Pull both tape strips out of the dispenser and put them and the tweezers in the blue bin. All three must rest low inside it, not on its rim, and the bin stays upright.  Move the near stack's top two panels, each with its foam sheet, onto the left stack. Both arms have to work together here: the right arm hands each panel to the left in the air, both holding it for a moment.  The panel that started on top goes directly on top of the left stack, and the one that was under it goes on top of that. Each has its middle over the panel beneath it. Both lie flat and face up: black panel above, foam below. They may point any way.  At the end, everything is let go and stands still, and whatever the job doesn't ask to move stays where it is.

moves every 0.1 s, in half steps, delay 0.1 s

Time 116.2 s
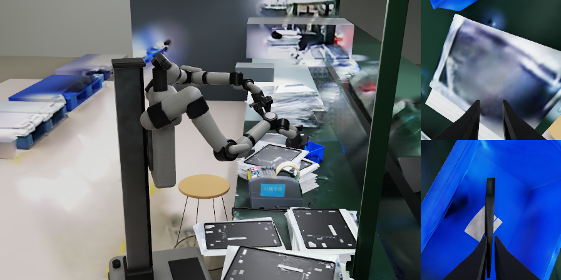C520 R606705758542586527588468465008e515673700 L569674804540591488413534465022e466629835

R502484517503496497494
R502482519503496497494
R502484519503496497494
R500484518503496497494
R500484516503496497494
R500484516503496497494
R500484516503496497494
R502484517503496495494
R502484517503496495494
R501488515
R501486515
R501488515
R501488515
R501488515
R501488513
R501488513
R501488513
R501488513
R501488513
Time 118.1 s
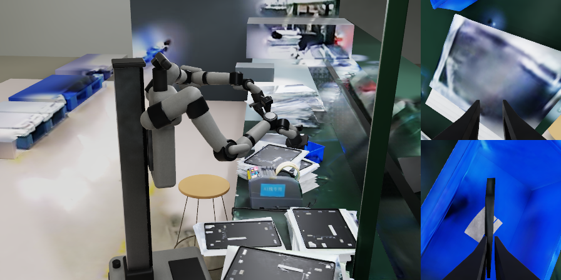C520 R606705759543586527588467465008e515673700 L569674804540591488413534465022e466629835

R500492510
R500496508
R499500504
hold
hold
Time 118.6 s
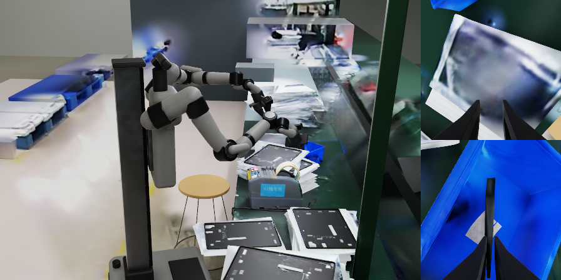C520 R606704760543585529588467466008e515673700 L569674804540591488413534465022e466629835

hold
R500500502500498500517
R500500502500498500517
R500502502500500500514
hold
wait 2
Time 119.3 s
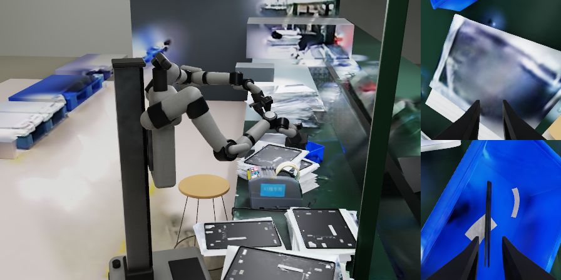C520 R606704760543585529588467466024e515673700 L569674804540591488413534465022e466629835

hold
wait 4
R499494498
R497484497
R494462492
R488446489
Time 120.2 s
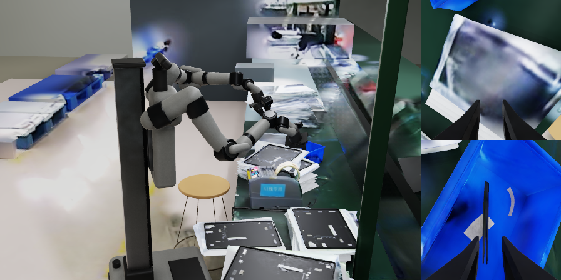C520 R606701760544585529588467465024e516673699 L569674804540591488413534465022e466629835

R485436484499498498500
R485432478499500494500
R481434469501500488500
R476436463502500482500
R471440456504502474500
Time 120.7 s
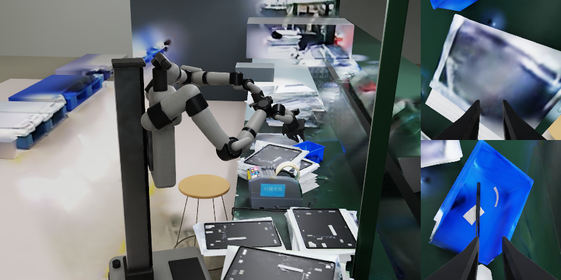C520 R602683756549581531585461465024e518669691 L569674804540591488413534465022e466629835

R466446453505502470500
R473470460503502478500
R482484471501502486500
R494496484499502494500
R498502491
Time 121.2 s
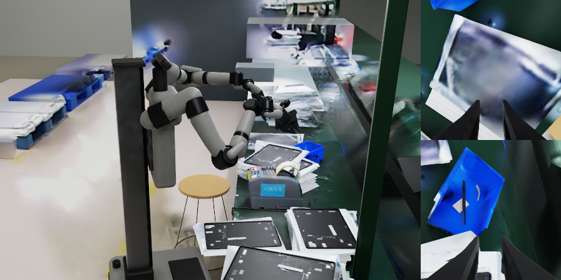C520 R596671748564569534577447464024e513673681 L569674803540591488413534465022e466629835

R501502494
R501502494
R501504494
R501504494
R501502494
R501502496
R501502494
R501504494
R501502494
R501502496
R501502496
R501502494
R501502496
R501502496
R501504494
R499504494
R501502496
R501502496
R501502496
R501502496
R501502496
R501504496
R501504496
R501502496
R501502496
R501502496
R501502496
R501502496
R501502496
R500502498
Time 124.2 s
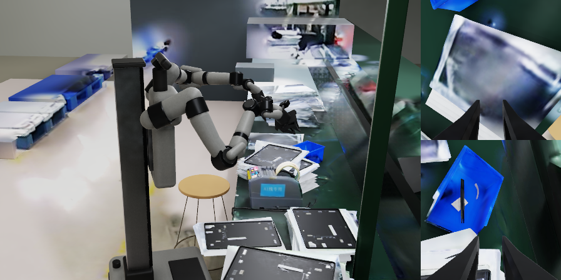C520 R596671748564569534576447463024e513673680 L569674803540591488413534465022e466629835

R500504498
R499504498
hold
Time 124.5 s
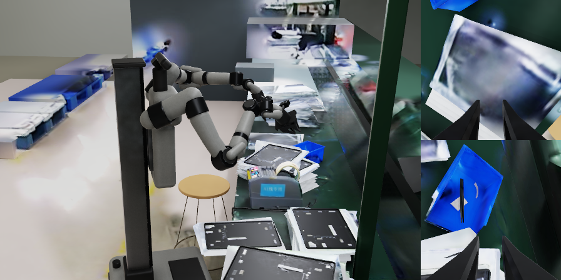C520 R596671747564569534576447463024e513673680 L569674803540591488413534465022e466629835

done
